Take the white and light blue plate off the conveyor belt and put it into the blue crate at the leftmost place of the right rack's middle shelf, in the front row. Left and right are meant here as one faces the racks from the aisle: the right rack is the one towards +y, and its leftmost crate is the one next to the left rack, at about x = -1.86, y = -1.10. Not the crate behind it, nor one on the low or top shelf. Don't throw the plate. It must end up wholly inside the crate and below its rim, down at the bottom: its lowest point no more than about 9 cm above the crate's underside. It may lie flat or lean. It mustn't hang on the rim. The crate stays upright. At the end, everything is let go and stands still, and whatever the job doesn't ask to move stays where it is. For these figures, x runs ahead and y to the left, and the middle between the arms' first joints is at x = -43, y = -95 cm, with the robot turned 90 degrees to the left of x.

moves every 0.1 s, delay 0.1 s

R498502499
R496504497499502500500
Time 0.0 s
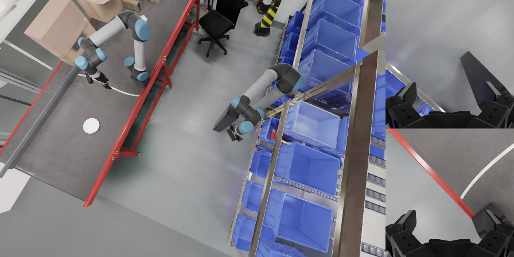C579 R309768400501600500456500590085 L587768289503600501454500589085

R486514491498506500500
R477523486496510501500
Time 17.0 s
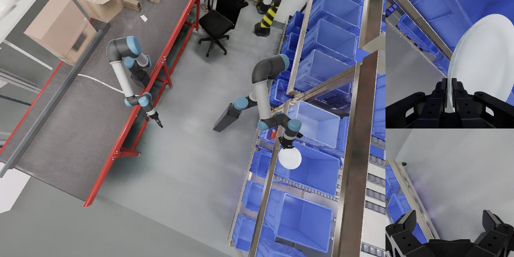C579 R426801314533580450456560567085 L701773265529583452543444429006

L598498591500472501494
L595500593501474501494
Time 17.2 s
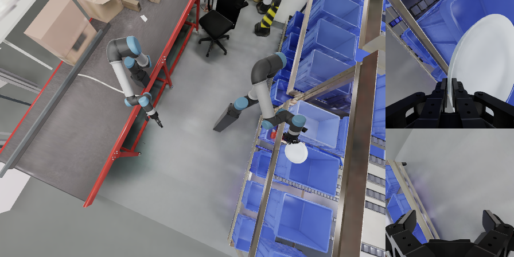C579 R426801314533580450456560567085 L713773276534583456551444435006

L594502594502474502494
L593506595502476503494
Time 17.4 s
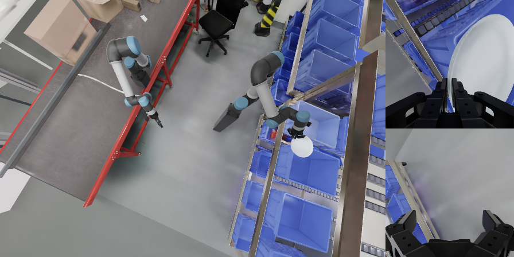C579 R426801314533580450456560567085 L725773287539583460558445440006

L592509595502477503494
L592514595502478504494
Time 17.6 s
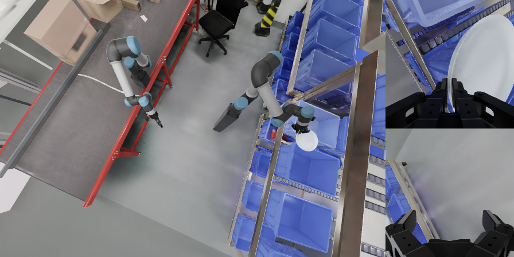C579 R426801314533580450456560567085 L736774298541584465565446446006

L591518595502478504494
L591521594502479504494
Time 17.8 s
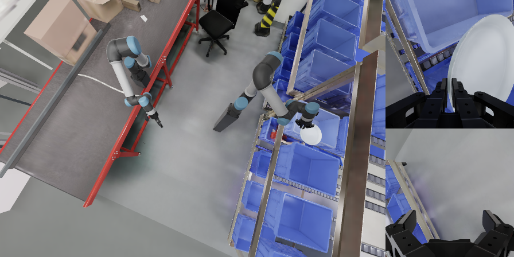C579 R426801314533580450456560567085 L747776310543585470570448452006

L591523594502480504494
L587523589502482504494
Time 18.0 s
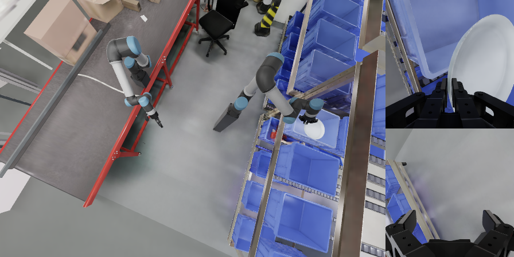C579 R426801314533580449456560567085 L758778321544586475575449458006

L583522585502484503494
L569519571501487503494
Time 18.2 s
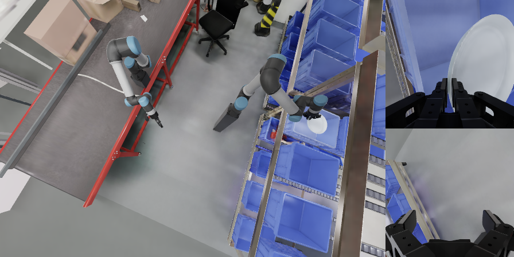C579 R426801314533580449456560567085 L769781331544587479579451463006

L557516559501489502494
L540511541501493502494
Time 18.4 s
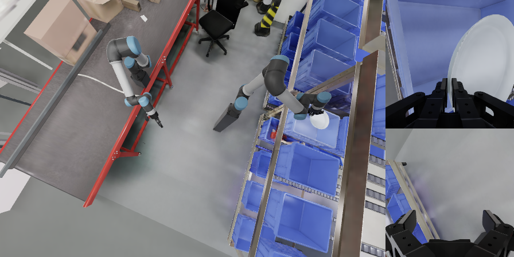C579 R426801314533580449456560567085 L778784340545588482581452467006

L526507527500495501494
L515504515
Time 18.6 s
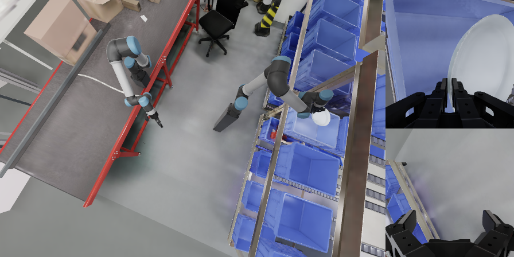C579 R426801314533580449456560567085 L782785345545588484583453470006

L508502507
L504500503
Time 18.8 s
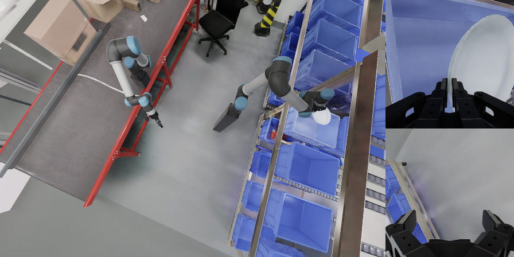C579 R426801314533580449456560567085 L784785346545588484583453471006

L502499500
hold
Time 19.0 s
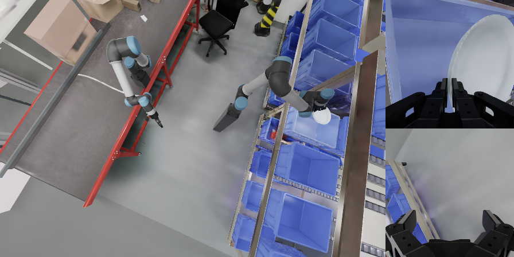C579 R426801314533580449456560567085 L784785347545588484583453471006

hold
hold
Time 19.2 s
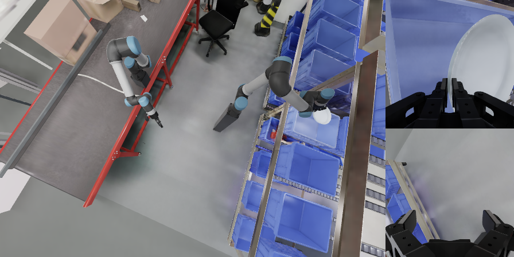C579 R426801314533580449456560567085 L784785347544588484583453471006

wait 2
L501502499
L503504498501500501494
L511512494501500503494
L519520490502501504494
L533533484503501507494
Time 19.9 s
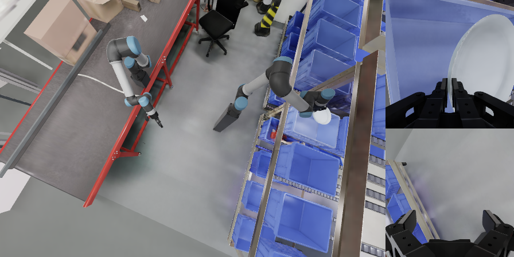C579 R426801314533580449456560567085 L786787346543589484584454471006

L544544479504501509494
L553555474504501511494
